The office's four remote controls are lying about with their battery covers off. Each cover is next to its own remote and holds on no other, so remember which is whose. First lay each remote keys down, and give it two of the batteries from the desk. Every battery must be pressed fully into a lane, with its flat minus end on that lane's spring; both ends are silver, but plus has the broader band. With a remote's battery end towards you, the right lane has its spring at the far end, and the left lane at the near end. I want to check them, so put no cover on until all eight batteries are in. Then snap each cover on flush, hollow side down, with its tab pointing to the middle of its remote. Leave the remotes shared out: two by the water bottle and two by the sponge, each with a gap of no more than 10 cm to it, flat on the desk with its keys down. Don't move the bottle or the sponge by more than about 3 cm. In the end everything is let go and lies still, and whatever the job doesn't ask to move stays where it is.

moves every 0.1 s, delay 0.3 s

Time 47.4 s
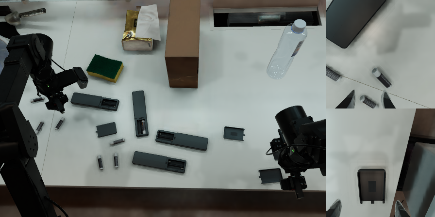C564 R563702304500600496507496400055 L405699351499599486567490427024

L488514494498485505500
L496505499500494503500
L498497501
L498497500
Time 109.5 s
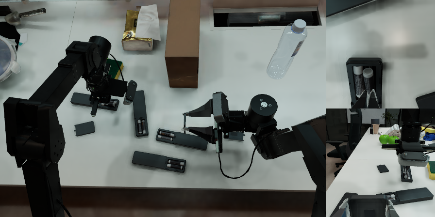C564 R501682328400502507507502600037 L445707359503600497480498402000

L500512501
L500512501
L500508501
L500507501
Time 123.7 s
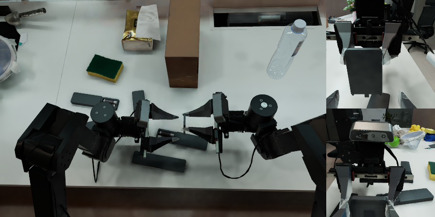C564 R501682327400501507507502600037 L502687330600496494494498400056

L502501502500499500472
R500500500500501500507 L500500502500499500483
L500500500500501500492
R501500501500501500520 L500500499500501500492
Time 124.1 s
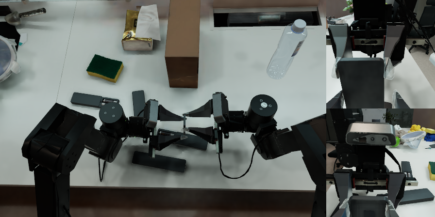C564 R501682327400501506506502600037 L505687330600496496496498400037

R501499501500501500520 L500500499500500500492
R508502495499500488511 L483501502505500507490
R515505489497499477500 L465501505511500513490
R499513480494500457500 L464505511521503523490
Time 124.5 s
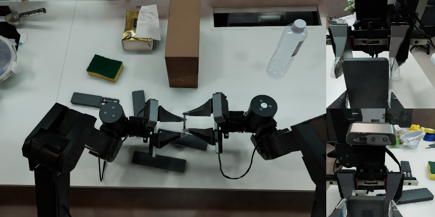C564 R501682328400503508508502600054 L505687330600498495495499400037

R493518482494500466500 L479509504518505521490
R483522472493499457500 L481513500524508530490
R491517484494500471500 L477513502531514538490
R495507487497498484500 L473510507536520544490
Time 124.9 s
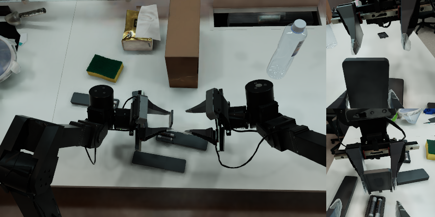C564 R500682324408538508509503600055 L495687335598517496493517402037

R505505495497500496500 L471512505533527545490
R502501498 L470512505529530546490
R499498498 L470511506523534546490
R499498498 L468510506519536546490
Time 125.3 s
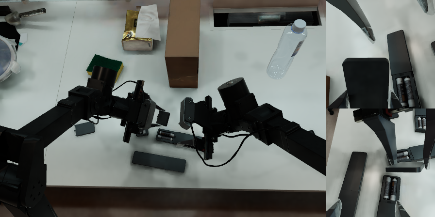C564 R499687321421561506511505599055 L487691339577564495459544421037

R499498498 L468511506512538545490
R499499498 L468512506508539544490
R499499498 L476521502503527531490
L483528499500516518490
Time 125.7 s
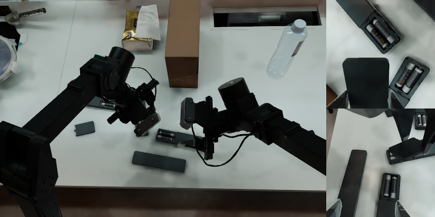C564 R499687321421561506512505599055 L477695343529596496411525462037

L492519498499507508490
L495508500499503504490
L498499499
L498499498
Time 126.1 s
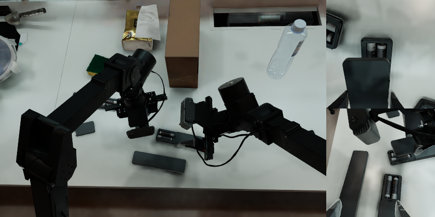C564 R499687320421561505511506599055 L471704344500600495401500487037

L497499497
L497499498
L498499498
hold
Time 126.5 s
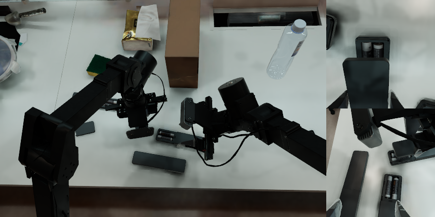C564 R499687320421561505511506599055 L471704344500600496401499488037

hold
hold
hold
L501510496
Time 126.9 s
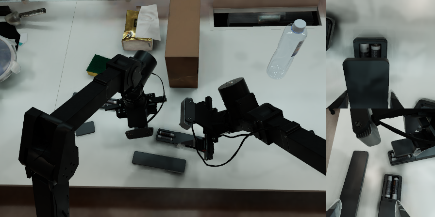C564 R499687320421561505511506599055 L471704344499600495401498488037

L502519493500502500490
L501517495
L502509501
L502504502
L501503501
